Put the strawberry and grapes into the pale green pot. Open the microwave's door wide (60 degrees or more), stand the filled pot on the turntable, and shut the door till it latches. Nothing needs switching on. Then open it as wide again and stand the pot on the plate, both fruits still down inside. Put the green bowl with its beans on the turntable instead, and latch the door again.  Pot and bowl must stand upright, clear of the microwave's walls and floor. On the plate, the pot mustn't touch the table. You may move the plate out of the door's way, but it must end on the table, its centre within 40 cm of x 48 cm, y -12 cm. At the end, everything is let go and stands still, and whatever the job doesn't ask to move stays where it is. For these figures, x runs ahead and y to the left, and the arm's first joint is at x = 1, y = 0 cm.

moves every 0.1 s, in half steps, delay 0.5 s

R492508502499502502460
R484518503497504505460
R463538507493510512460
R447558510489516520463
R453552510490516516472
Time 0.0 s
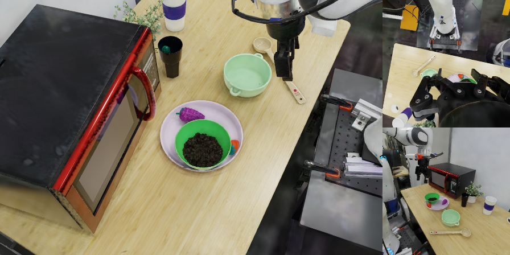C558 R558662394533595499470509405087e652571379

R452558513491518517481
R445560511489520520491
R438566511488520522500
R439572512486522523500
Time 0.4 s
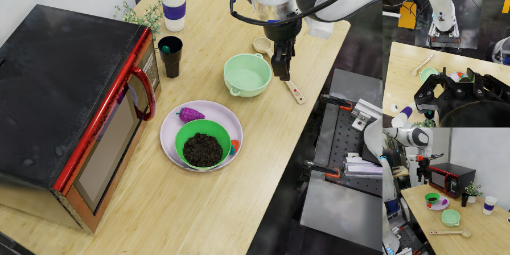C558 R554666394528596497468506405057e650571380

R440576514486522523500
R440576516486522523500
R440578516487520525500
R440578516487518525500
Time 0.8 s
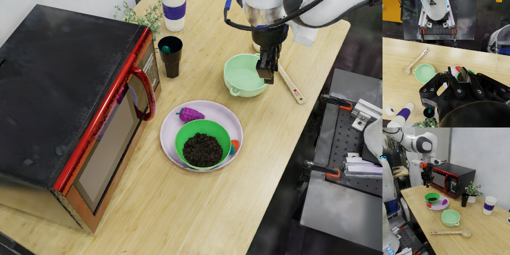C558 R546675396518598490461498408038e646570381

R442578516489518524500
R446580515488516522500
R447582512490514522500
R450578509491512519500
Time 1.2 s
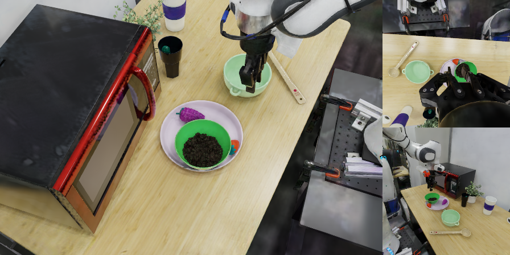C558 R538685397506598483452488413038e640570384

R464558505494508514500
R471550501497506509500
R474540497499504509500
R474536497499502509500
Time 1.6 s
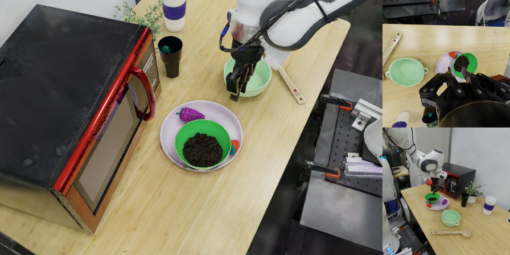C558 R529699399491597477445475420038e631571387

R476532497499502509500
R479528498498502507500
R481522500
R480518498
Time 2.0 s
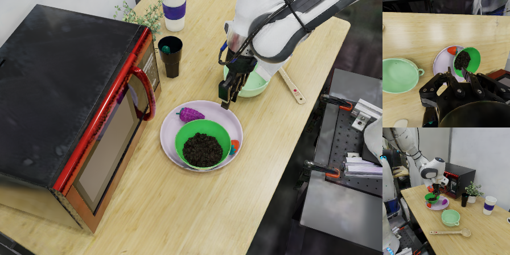C558 R525708400485596475443471423038e623572389

R480516496
R480516496
R479516494
R480512496
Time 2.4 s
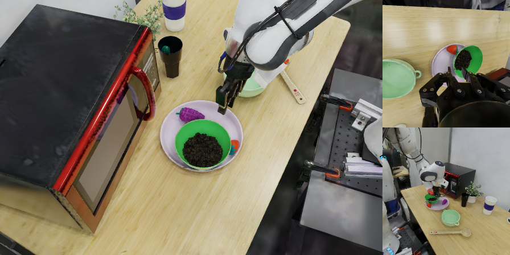C558 R524713399483595474442469425038e619573390

R480506498
R481502500
R483498499
R483498499
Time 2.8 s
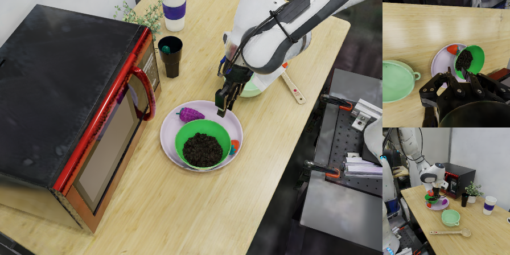C558 R523715399482595474442468425038e616574391

R485498498
R487498498
R491500499
R496500499
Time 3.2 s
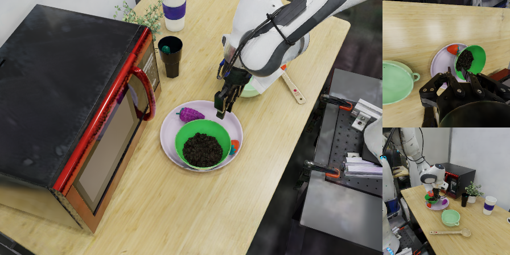C558 R523716398483595474442468425038e615575391

hold
hold
hold
hold
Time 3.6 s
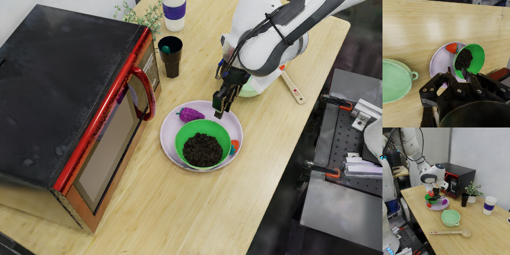C558 R521716398481595474443468424038e614575391

R499506498
R499512496
R495530489
R491546486
R488562481
R483570480
R483566484
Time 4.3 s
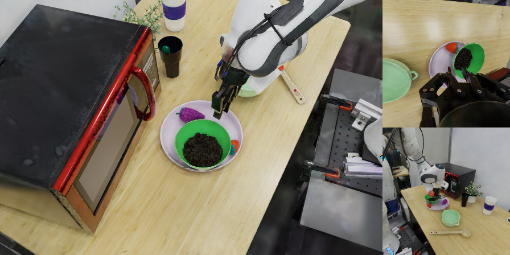C558 R521716398481595474443467424038e613575391

R481558487
R483542493
R486526496
R491512499
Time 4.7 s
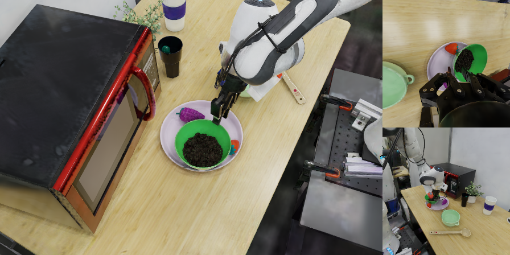C558 R520723395481594474443467425038e608578392

R494504500
R496498501
R496498501
R498498501501500502462
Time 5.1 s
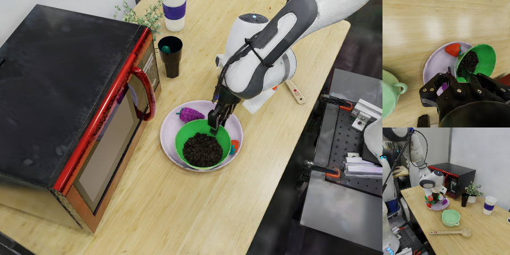C558 R518731393481595474443468424038e601581393

R498498501501500502462
R500498500500500500465
R501498502500500500474
R501498502500500500483
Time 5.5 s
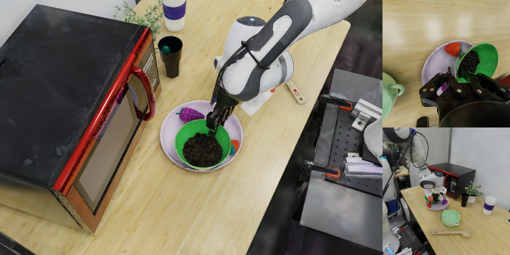C558 R517732393481595474443468424038e600582393

R501498502500500500493
R501498502
hold
hold
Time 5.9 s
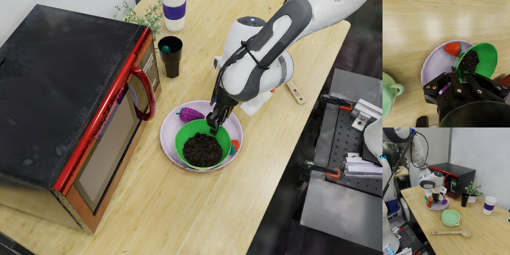C558 R517732393481595474443467424008e599582393

hold
hold
hold
hold
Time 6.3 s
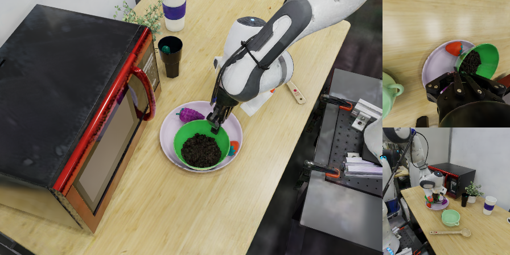C558 R517732393481595474443467424004e600582393

R502490499
R502482499
R502458499
R504436499
R508418498
R513408496
R522420495
R525436494
R527460494
R527478492498502494497
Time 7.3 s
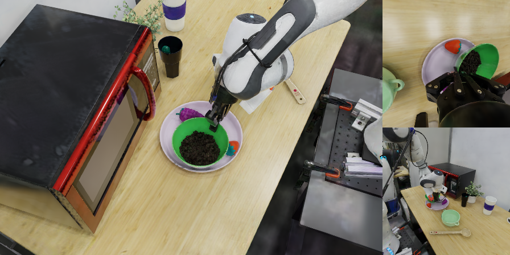C558 R515727394480595475445467423004e603580393

R525488492498502494497
R523494493498502494497
R521492494
R519492494
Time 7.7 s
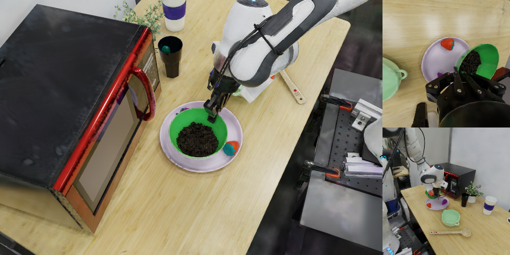C558 R515717394479594474445467424004e609577391

R515490493
R510492493
R505494494
R503498497
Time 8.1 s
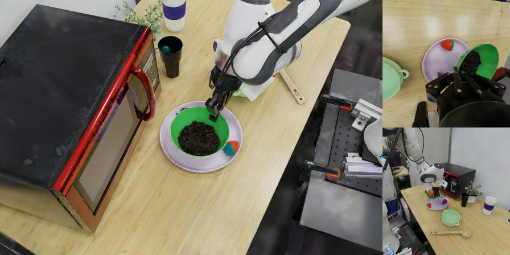C558 R516717394480594474444467424004e611576391

hold
hold
R497502503
R496502501
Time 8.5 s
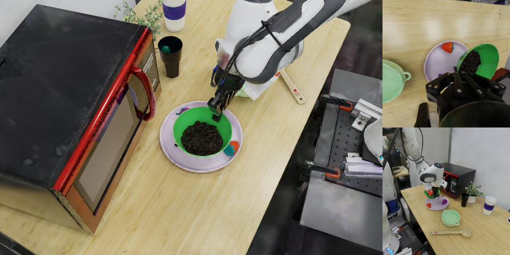C558 R518716393481595474443467424004e612575390

R496502501
R496502501
R496502501
R496502501
R496502501
R496502501
R496502501
R496502501
R496502501
R496502501
R496502501
R500500513
R505498524500502500497
R514492552
R523486575500506500497
R526484571
R529478575498504501497
R532472576499504502497
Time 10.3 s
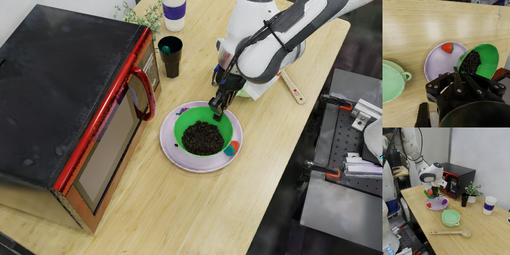C558 R518715394481595474443468425004e613575391

R535468581
R528470558
R529474560499502502497
R526476565499502502497
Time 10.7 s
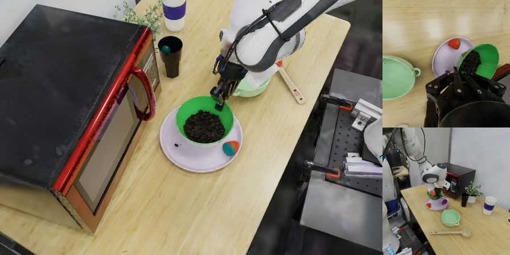C558 R521715405480595475440468427004e614575392

R528478577498504501497
R523480560
R520484565499502502497
R517488568501502502497
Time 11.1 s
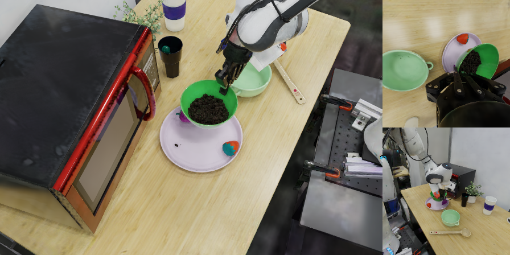C558 R524713416479595476438468428004e617574394

R518490580501502502497
R512494561
R512498567498502501497
R510502572498502501497
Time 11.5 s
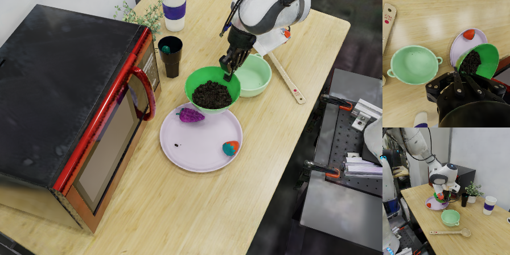C558 R527711428479595476435468431004e618574396

R509506585498504501497
R507506569
R506508574
R505510576500502500497
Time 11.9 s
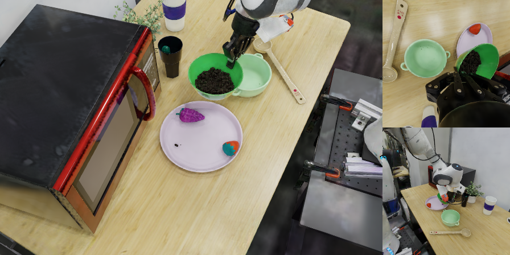C558 R530709438477595477434468432004e619574399

R504510587
R504508566
R501512571498502501497
R498514576
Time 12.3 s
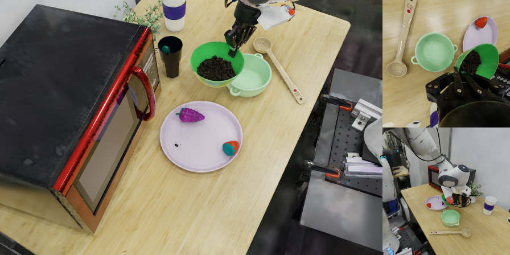C558 R532710450477595478432468434004e617575402

R498518589498504501497
R496516568
R493520571
R489522574498502501497
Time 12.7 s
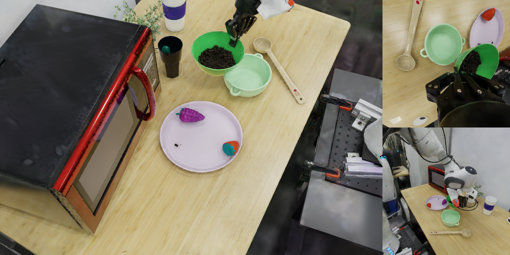C558 R533710461476595479430468436004e614578406

R487526586498504501497
R488522569
R488530571497502503497
R486538571497502503497
